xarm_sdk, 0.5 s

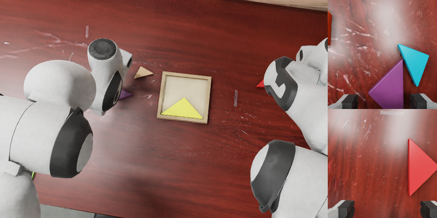R 610 -375 101, 0 1 -100, 99 17 0, 76. L 529 179 38, -1 0 -100, 97 -24 -1, 58. Camera 91 -64 1226, 33 6 -94, 19 -98 0
right.set_servo_cartesian([609.9, -375.3, 101.3, 180.0, -0.4, 99.7])
right.set_gripper_position(831)
left.set_servo_cartesian([529.0, 178.9, 38.0, -179.3, -0.1, 76.0])
left.set_gripper_position(629)

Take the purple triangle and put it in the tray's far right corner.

right.set_servo_cartesian([610.1, -375.4, 101.4, 180.0, -0.4, 99.6])
right.set_gripper_position(830)
left.set_servo_cartesian([530.1, 174.4, 22.0, -179.8, 0.0, 75.8])
left.set_gripper_position(640)
